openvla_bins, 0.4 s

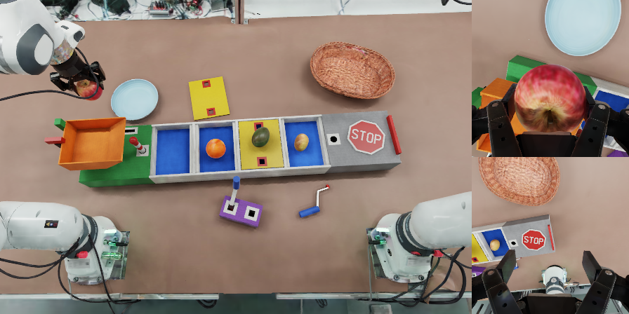R 579 -390 717, 2 45 89, 99 10 -7, 85. L -471 -218 908, -1 35 94, 94 -31 12, 68. Camera 1036, -2 -34 -94

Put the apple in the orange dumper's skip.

128 128 128 128 128 128 255 120 163 115 129 130 134 84
